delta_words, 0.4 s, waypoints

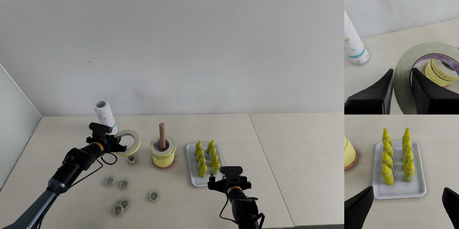R 236 759 319, 1 65 76, 100 -3 1, 99. L -232 668 445, 21 60 77, 96 0 -26, 25. Camera 963, 1 75 66, 100 -2 0

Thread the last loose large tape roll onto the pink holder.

R right 0 tipaway 0 open 1 L right 63 up 80 away 32 tipaway 1 cw 8 tipright 2 close 25
